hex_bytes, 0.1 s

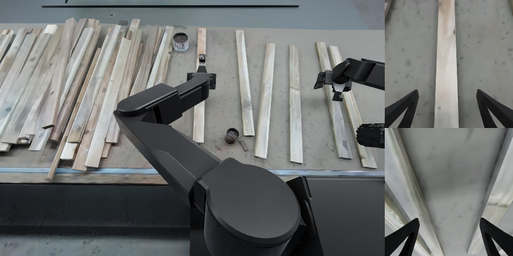R 610 667 542, 6 98 21, -97 1 23, 79. L 37 658 580, 3 76 65, 100 0 -5, 80. Camera 752, -1 89 45, 100 1 0

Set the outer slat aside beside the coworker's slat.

81B8C07F480080080030C800800800800800800312
